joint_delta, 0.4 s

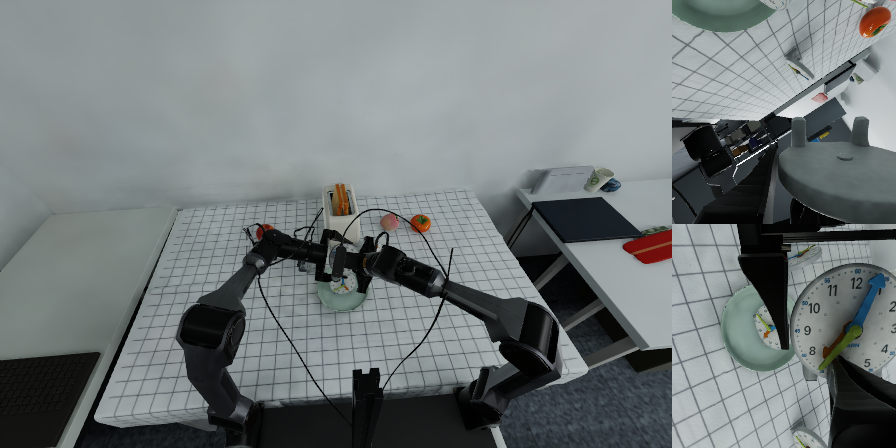R joints 50 91 -81 -23 53 -19, 315 -17 231, 56 21 -80, 82 -23 52, 0. L joints -15 100 -76 -68 64 -44, 337 13 228, 5 -88 -47, 83 -23 51, 92. Camera -112 53 874, 67 -2 -74, -6 -100 -2

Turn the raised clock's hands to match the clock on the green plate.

R511497503496505509500 L500500500500501500486
